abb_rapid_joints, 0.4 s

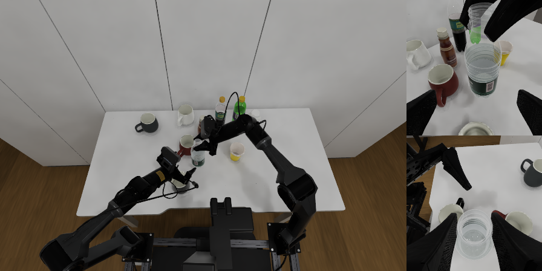R joints 29 105 -102 47 68 -67, 320 46 272, -3 79 -62, 100 -1 -6, 37. L joints -39 60 -42 2 17 2, 267 101 217, 64 -56 -52, -67 -75 -1, 100. Camera -92 48 991, 53 -3 -85, -2 -100 2
T_ROB_R: MoveAbsJ [29.4,105.3,-102.2,47.0,68.1,-67.2], vmax, fine, tool0;
T_ROB_R: g_MoveTo 36.9;
T_ROB_L: MoveAbsJ [-39.1,60.2,-42.3,1.9,16.7,2.4], vmax, fine, tool0;
T_ROB_L: g_MoveTo 99.8;

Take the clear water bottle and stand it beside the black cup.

T_ROB_R: MoveAbsJ [29.3,104.9,-103.0,47.4,66.6,-67.0], vmax, fine, tool0;
T_ROB_R: g_MoveTo 0.0;
T_ROB_L: MoveAbsJ [-39.2,60.4,-42.2,2.2,15.4,1.8], vmax, fine, tool0;
